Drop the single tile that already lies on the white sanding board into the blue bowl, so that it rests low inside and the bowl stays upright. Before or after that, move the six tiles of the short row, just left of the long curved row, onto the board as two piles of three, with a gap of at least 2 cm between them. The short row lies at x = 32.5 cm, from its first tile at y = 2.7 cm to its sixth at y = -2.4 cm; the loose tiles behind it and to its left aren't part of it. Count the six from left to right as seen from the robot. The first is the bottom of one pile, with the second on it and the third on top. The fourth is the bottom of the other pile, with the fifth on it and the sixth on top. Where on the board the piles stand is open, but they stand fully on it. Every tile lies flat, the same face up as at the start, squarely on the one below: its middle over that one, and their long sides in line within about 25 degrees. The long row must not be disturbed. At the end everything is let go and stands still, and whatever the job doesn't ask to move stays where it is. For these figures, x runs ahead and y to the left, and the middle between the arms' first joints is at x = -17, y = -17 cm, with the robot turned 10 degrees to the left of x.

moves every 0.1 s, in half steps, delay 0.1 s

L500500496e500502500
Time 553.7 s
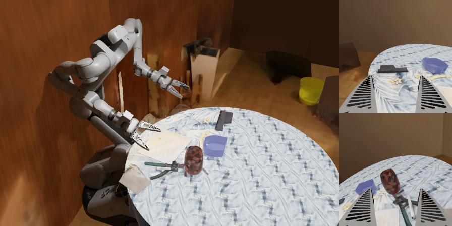C534 R478762578586538466454529416119e347711667 L525763700587537466463501407119e449682796

L498502484500504500500e500506500
L496506467500510500500e500512500
L493508449499516498500e502518499
L493512436499520498500e503526497
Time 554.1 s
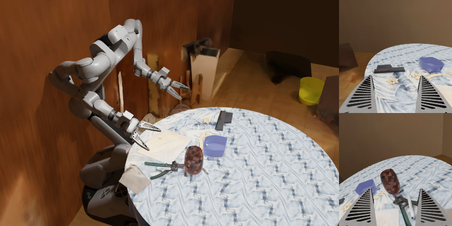C534 R478762578586538466454529416119e347711667 L524764696585537462459501409119e449684796

L492512424499524498500e505530496
L488512413499528498500e509534495
L483516406501530497500e512540493
L477520402501534497500e517542489
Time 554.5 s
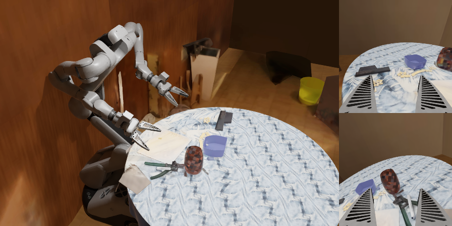C534 R478762578586538466454529416119e347711667 L519768679576538447443500418119e450690795

L476518398500538496500e523542487
L470522398503538497500e527542486
L467524401505540496500e532542483
L464524407507542495500e538538481
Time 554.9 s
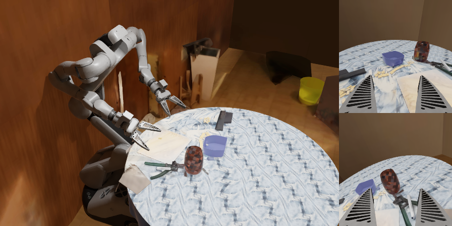C534 R478762578586538466454529416119e347711667 L511774661561539431425500434119e453697793

L461528416509542496500e542532480
L461530427510540498500e545528478
L463534442512540498500e547524478
L465534453515538499500e549518477
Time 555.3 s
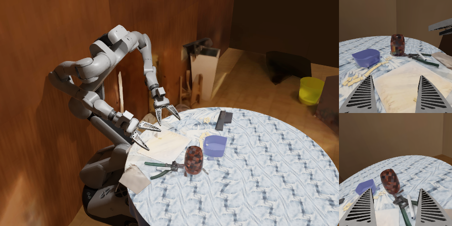C534 R478762578586538466454529416119e347711667 L498783642534545417407503464119e462705789

L468536467515536499500e549512477
L472534478515534499500e547506478
L480534493517530500500e545502478
L487530501517526500500e542498480
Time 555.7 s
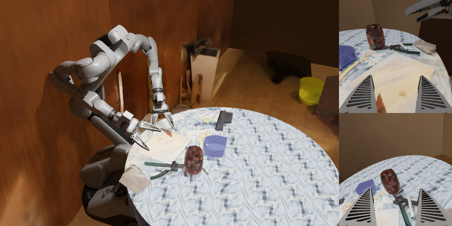C534 R478762578586538466454529416119e347711667 L488791636512553416401502487119e470708785

L492528507515522501500e539496483
L496524512513520501500e533494485
L499518513513516499500e529492487
L502514512511512500500e524492489
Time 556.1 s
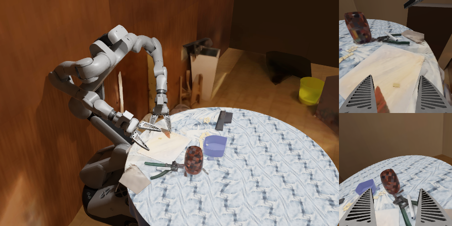C534 R478762578586538466454529416119e347711667 L483797637497562422400501505119e478707781

L504508509508508499500e516494492
L505506507504504500500e509496496
L501502504e504498499
hold
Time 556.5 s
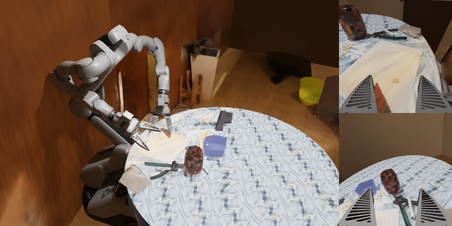C534 R478762578586538466454529416119e347711667 L483800640492567426401500511119e481706780

hold
hold
hold
L501504497500502500460
L500506494500504500460
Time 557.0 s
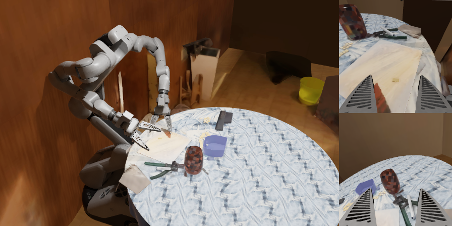C534 R478762578586538466454529416119e347711667 L483800640491567426401499512108e481707780

L501508491499504498460
L502506493499504498460
L500506496500504500462
L502506493500504500486e490524497
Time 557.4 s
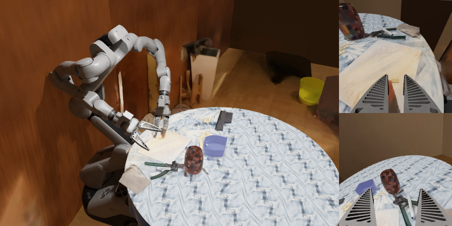C534 R478762578586538466454529416119e347711667 L483801639489567426401499515034e481709779

L502508493e488526496
L494512496
L497512497502502499500
L497512499
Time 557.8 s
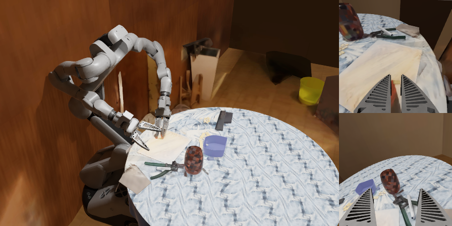C534 R478762578586538466454529416119e347711667 L483802637488567426401500516025e480712778

L503508497499502498500
L501508497
L501506497
L499506498
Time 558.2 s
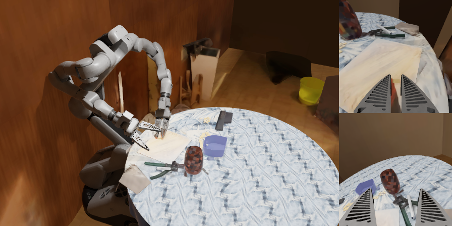C534 R478762578586538466454529416119e347711667 L483804637487567427401500517025e480714777

L499504498
hold
hold
hold
L500502500
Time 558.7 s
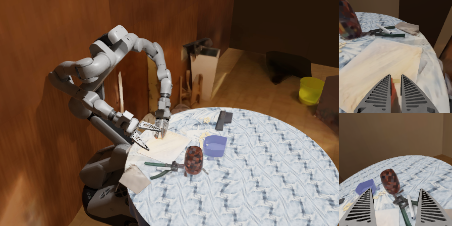C534 R478762578586538466454529416119e347711667 L483805637487567427401500517025e480714777

hold
hold
hold
hold
hold
L500502500
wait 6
L500502500
hold
hold
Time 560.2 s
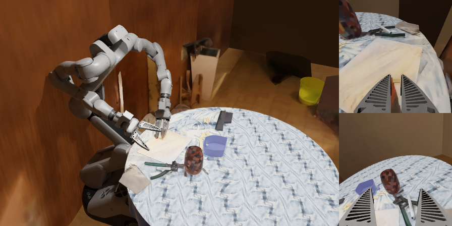C534 R478762578586538466454529416119e347711667 L483805637487567427402500517025e480714777

hold
hold
hold
L500502500
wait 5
L500500500
L500500500500500500495
L500500500500500500495
L502500499500500500494
L502500499500500500494
L500500500500500500494
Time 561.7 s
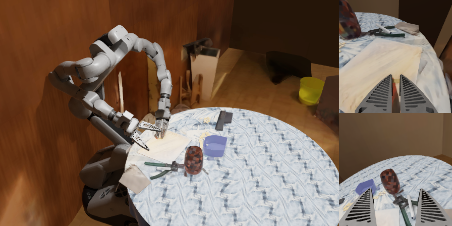C534 R478762578586538466454529416119e347711667 L483805637487567427402500518018e480715777

L500500500500500500494
L500500500500500500495
L500500500500500500495
L500500500500500500495
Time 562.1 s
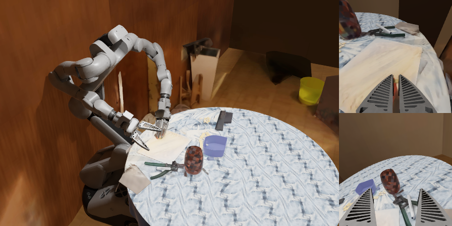C534 R478762578586538466454529416119e347711667 L483805637487567427402500517013e480715777

L501494504500500500507
L501490508
L506446504
L511404496
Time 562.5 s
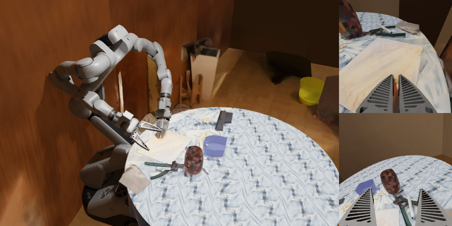C534 R478762578586538466454529416119e347711667 L484805638487567427402501517013e480713777

L524404489
L530420484e509494496
L533422481e510508492
L526422477
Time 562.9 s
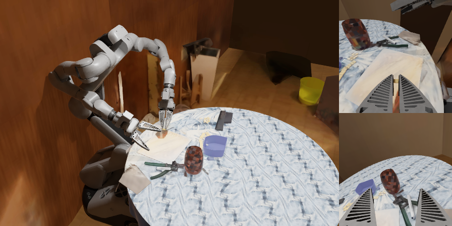C534 R478762578586538466454529416119e347711667 L490785636488567427401500517013e483707778

L516450485
L505478492
L495494498
L495494498
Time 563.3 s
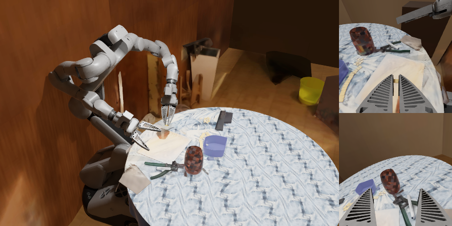C534 R478762578586538466454529416119e347711667 L493778634488567427401501517013e485708777

L495494498
L495496498
L497496497
L497498499
hold
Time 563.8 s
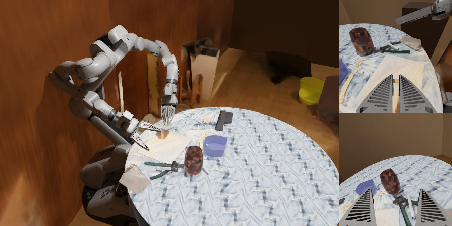C534 R478762578586538466454529416119e347711667 L493777634487567427402500517013e485708777

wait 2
L499500498e502500499
L505498490499500503500e506504493
L511498479496498506500e517506487
L520496469495498508500e523508481
L529494459493498509500e532508473
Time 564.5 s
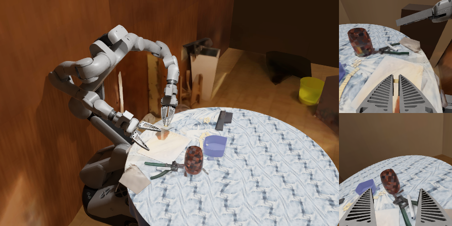C534 R478762578586538466454529416119e347711667 L492778632485566426402497517013e486708776

L535492450493498509500e540506465
L541490444493498509500e546502459
L545490438493500509500e552496452
L549490438495500508500e557488446
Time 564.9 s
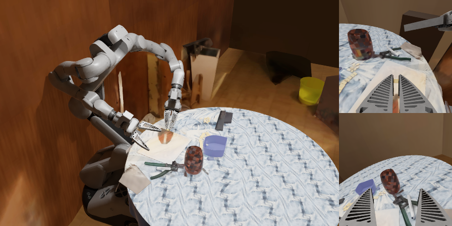C534 R478762578586538466454529416119e347711667 L496779622479561423402488518013e495710768

L556490438496500506500e560478443
L561494440497500503500e560468438
L570498448501498502500e559458437
L582500456504498499500e557448435
